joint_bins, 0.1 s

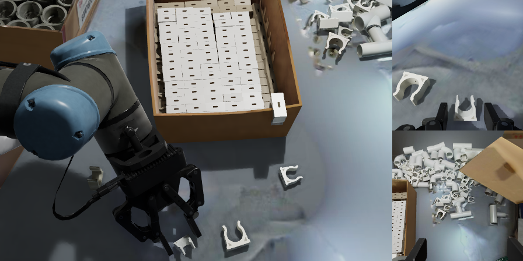R joints -72 -54 -111 -77 83 15, 379 -359 442, 50 1 -87, 1 -100 0, 87. L joints -99 -99 -140 -69 61 148, 159 13 21, -63 -39 -67, -53 84 1, 44. Camera 3 -6 718, 43 -1 -90, -1 -100 0

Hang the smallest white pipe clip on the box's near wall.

128 128 128 128 128 128 254 128 128 128 127 128 127 13
